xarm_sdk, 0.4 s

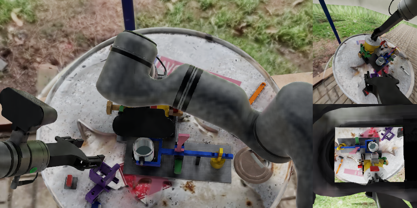R 467 69 170, 50 -2 -87, 5 100 0, 21. L 323 185 119, 43 -43 -79, -59 -80 12, 55. Camera 12 29 846, 51 2 -86, 4 -100 0
right.set_servo_cartesian([466.8, 68.9, 169.6, 179.9, 29.9, 177.3])
right.set_gripper_position(269)
left.set_servo_cartesian([322.6, 184.7, 118.7, 171.7, -36.6, -31.8])
left.set_gripper_position(718)

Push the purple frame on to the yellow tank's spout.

right.set_servo_cartesian([459.7, 69.1, 178.0, 180.0, 29.6, 177.8])
right.set_gripper_position(281)
left.set_servo_cartesian([322.7, 195.1, 119.0, 171.8, -36.6, -31.9])
left.set_gripper_position(730)
